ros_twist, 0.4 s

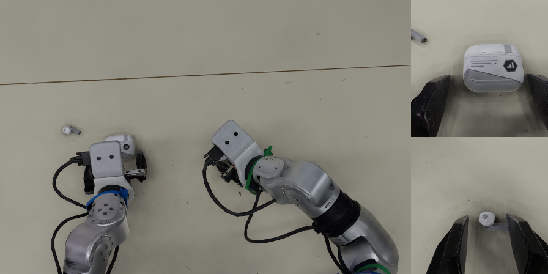R 314 -28 20, 42 43 -80, 71 -70 0, 32. L 326 165 11, 78 3 -63, 3 -100 0, 70. Camera 81 17 940, 28 -1 -96, -4 -100 0

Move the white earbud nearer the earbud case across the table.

right_twist: {linear: {x: 0.000, y: 0.001, z: 0.001}, angular: {x: 0.00, y: 0.00, z: 0.00}}
right_gripper: {position: 0.032}
left_twist: {linear: {x: 0.001, y: 0.002, z: -0.001}, angular: {x: 0.00, y: -0.01, z: 0.01}}
left_gripper: {position: 0.069}
